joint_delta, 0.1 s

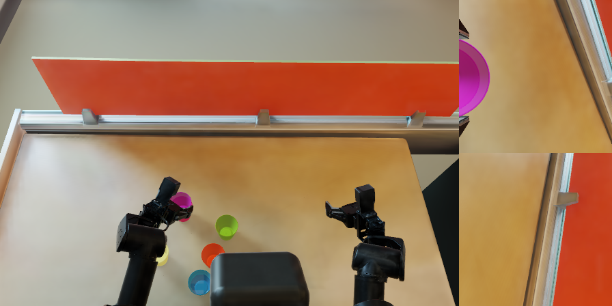R joints 10 -11 -16 -116 8 46 36, 468 -341 174, 80 21 -56, 27 -96 2, 107. L joints 0 14 -8 -107 -15 53 -41, 478 185 113, 57 -41 -71, -58 -81 0, 77. Camera -26 55 1337, 49 -3 -87, -1 -100 2

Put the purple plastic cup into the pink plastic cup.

L501522486510550492542519
